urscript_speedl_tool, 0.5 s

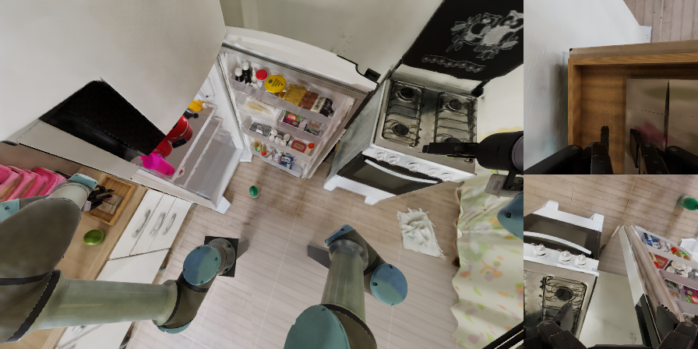R 475 440 211, 4 89 46, -99 -2 11, 87. L -814 813 183, 15 91 39, -31 42 -86, 25. Camera 850, -4 95 32, 100 4 0

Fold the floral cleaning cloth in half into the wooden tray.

speedl(in_tool([0.000, 0.000, 0.000, 0.00, 0.00, 0.00]), a=5) # right
rq_move(2) # right
speedl(in_tool([0.000, 0.005, -0.146, -0.11, 0.00, 0.00]), a=5) # left
rq_move(85) # left
